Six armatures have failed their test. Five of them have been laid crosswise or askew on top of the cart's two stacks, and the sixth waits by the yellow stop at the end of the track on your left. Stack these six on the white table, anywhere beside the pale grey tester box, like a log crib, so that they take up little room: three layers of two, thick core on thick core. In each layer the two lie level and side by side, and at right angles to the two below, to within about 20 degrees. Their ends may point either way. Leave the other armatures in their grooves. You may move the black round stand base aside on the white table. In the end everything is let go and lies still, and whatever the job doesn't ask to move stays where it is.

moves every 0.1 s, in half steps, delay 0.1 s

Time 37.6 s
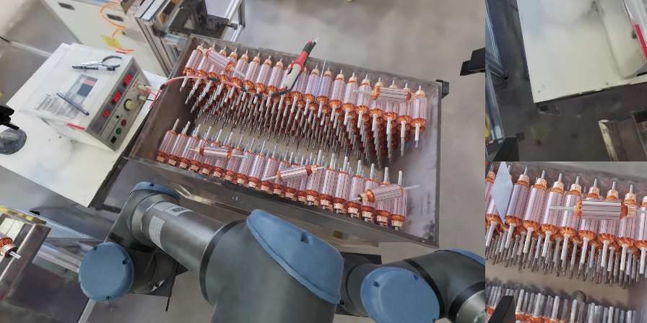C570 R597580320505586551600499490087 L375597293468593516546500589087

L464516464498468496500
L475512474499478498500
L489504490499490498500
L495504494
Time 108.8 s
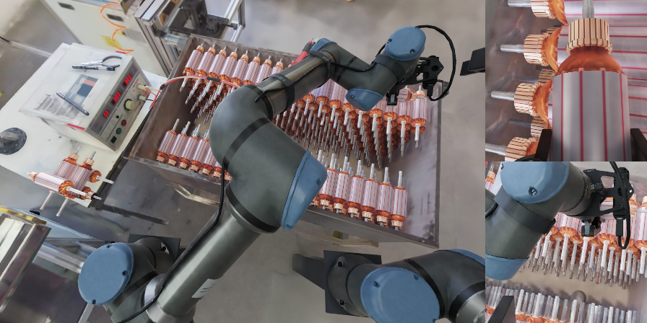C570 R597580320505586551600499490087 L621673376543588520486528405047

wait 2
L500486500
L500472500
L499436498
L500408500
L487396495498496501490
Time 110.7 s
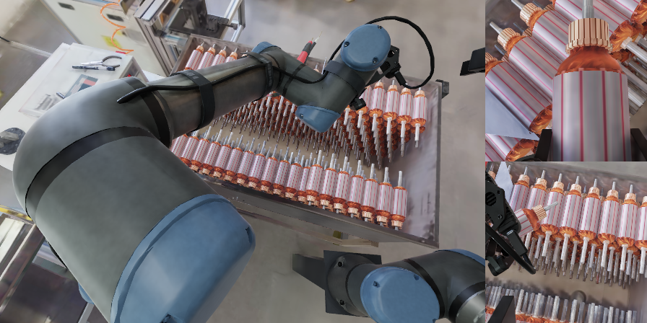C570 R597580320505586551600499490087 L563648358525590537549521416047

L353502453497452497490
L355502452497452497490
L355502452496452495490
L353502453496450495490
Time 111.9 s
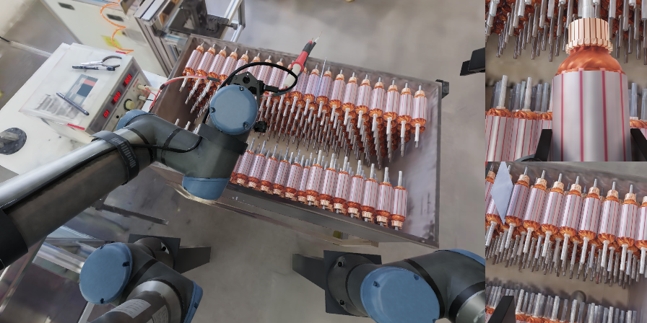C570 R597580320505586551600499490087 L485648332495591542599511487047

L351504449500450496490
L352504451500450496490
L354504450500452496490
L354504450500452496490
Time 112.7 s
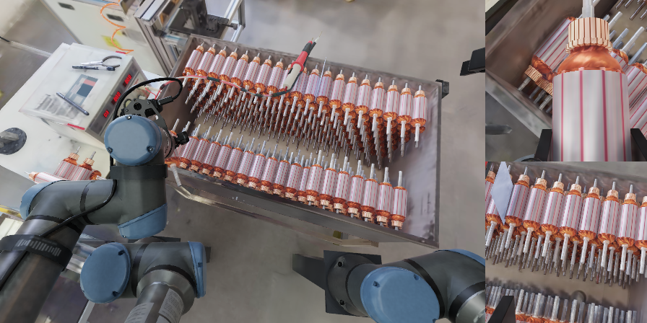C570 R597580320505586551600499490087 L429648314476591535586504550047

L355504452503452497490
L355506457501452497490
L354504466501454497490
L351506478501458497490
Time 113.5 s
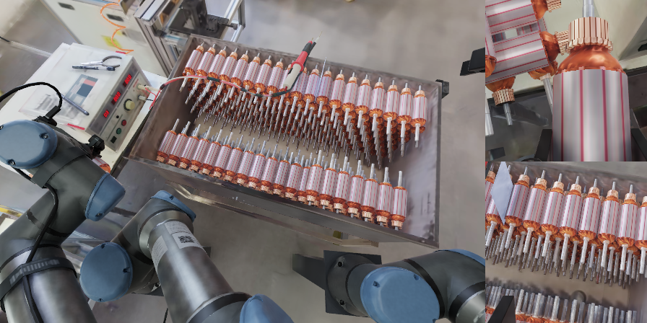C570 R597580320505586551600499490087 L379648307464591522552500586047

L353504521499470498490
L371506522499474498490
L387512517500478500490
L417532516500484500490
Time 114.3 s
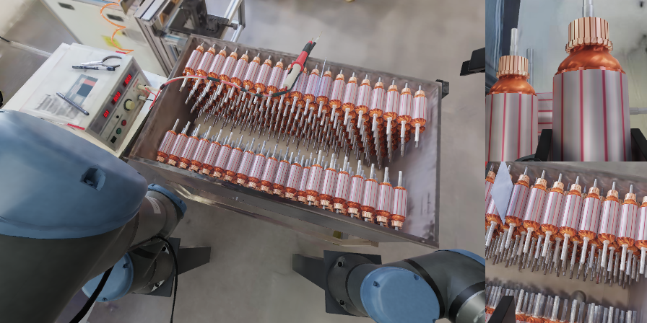C570 R597580320505586551600499490087 L346655313460590514532500595047

L499514498
L502506499
L502506499
L504506498
L504506498
L502504499
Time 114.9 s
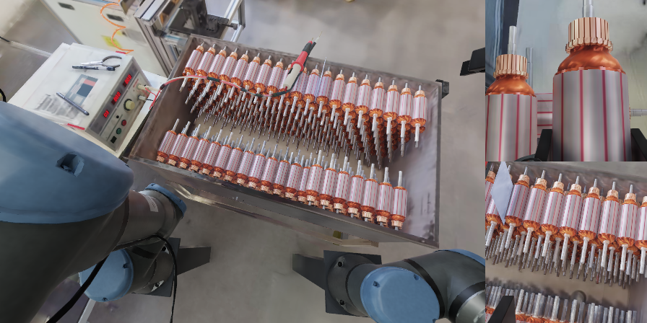C570 R597580320505586551600499490087 L346657312460591513532500595047

hold
hold
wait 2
L500512500
L502526499
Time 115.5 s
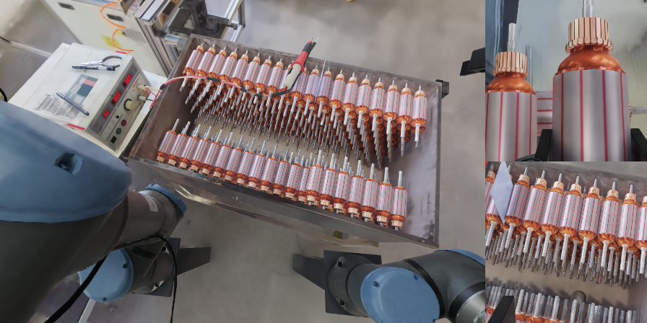C570 R597580320505586551600499490087 L346658312460591513532500595047

L502546499500498500490
L504558498
L502552499
L502540499
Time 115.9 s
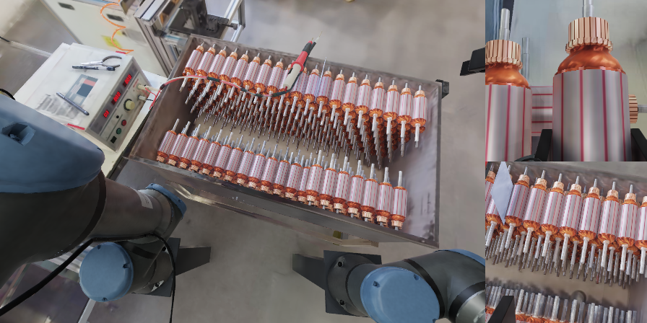C570 R597580320505586551600499490087 L346666312460591513532500595047

L500526500
L501524497
L501514497
L501506497
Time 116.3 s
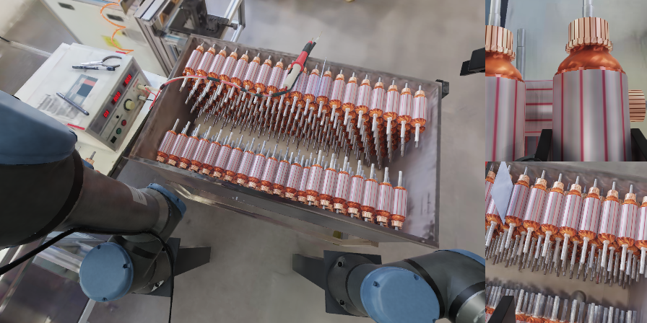C570 R597580320505586551600499490087 L346670312460591513532500595047

L500502500501500502514
L500502500501500502506
L502502499500500500506
L504502498
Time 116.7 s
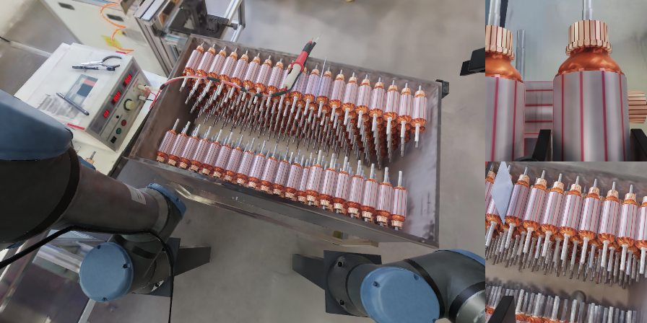C570 R597580320505586551600499490087 L346670312460590513532500595055

hold
hold
hold
hold
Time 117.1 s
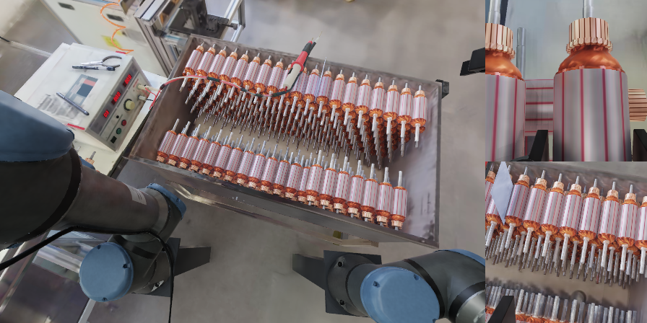C570 R597580320505586551600499490087 L346670312460591513532500595053

hold
L502488499
L502476499
L504444498
L505424497
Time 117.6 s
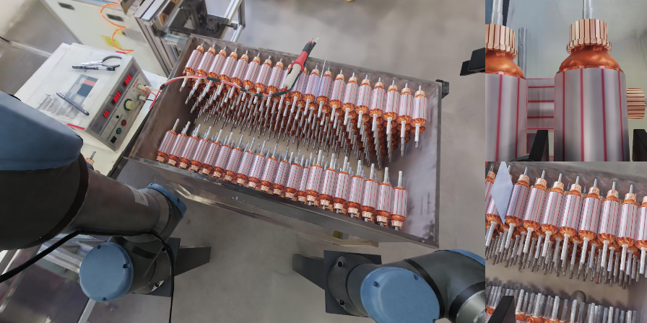C570 R597580320505586551600499490087 L347667312460591513532500595053

L517398484500500496534
L525390473498500490534
L536388459495500485534
L538396454493500481521
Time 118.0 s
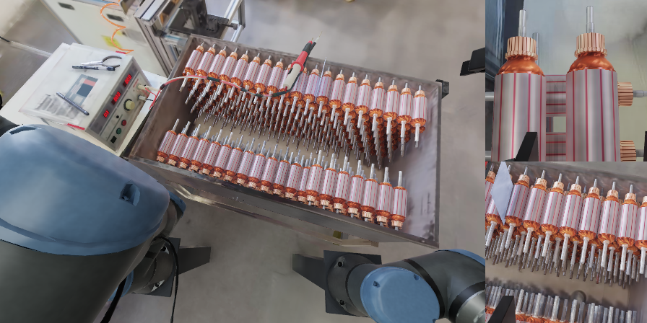C570 R597580320505586551600499490087 L352646307467594511532500595083

L537414456494500483508
L530428464497500484500
L520452477498500490500
L512464483499500494500
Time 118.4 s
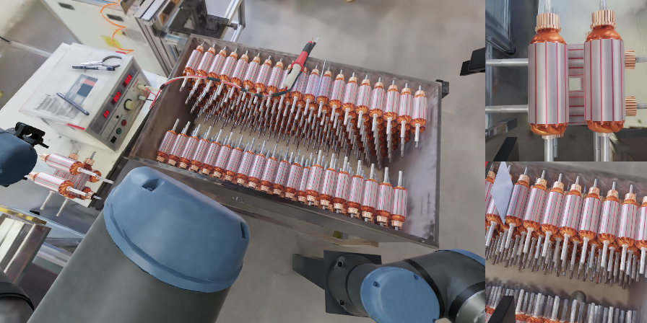C570 R597580320505586551600499490087 L357635301475596508532500595087

L506484493
L503490497
hold
hold
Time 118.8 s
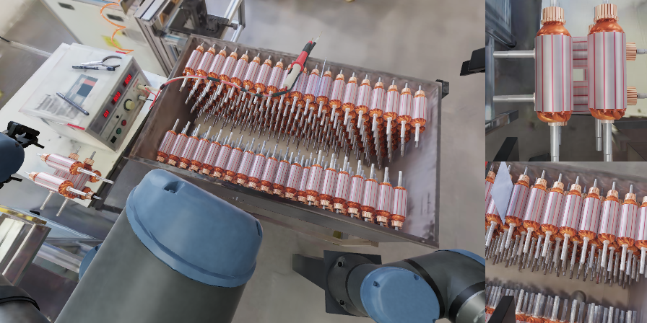C570 R597580320505586551600499490087 L358633300476597508532500595087

hold
hold
hold
hold
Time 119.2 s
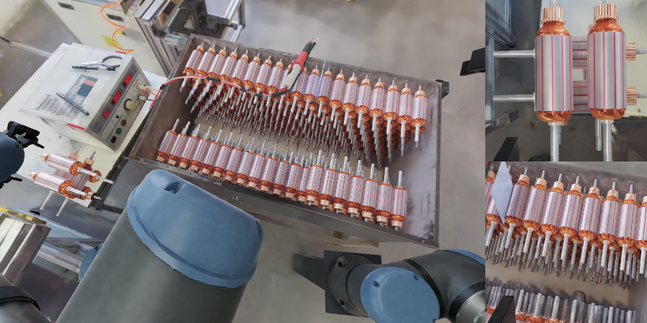C570 R597580320505586551600499490087 L358633300476597508532500595087

hold
hold
hold
hold
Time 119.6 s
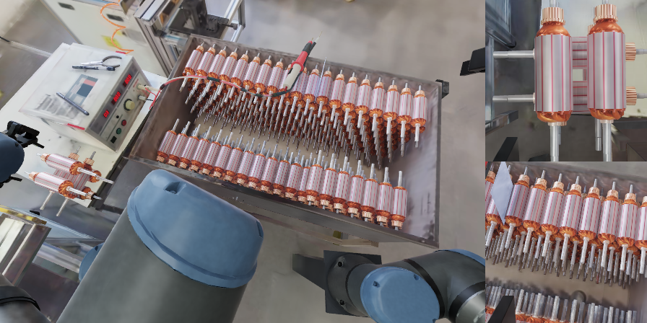C570 R597580320505586551600499490087 L358633300476597508532500595087

hold
hold
hold
hold
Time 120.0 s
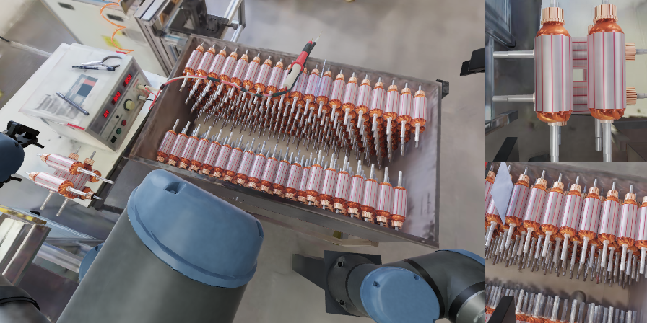C570 R597580320505586551600499490087 L358633300476597508532500595087

done
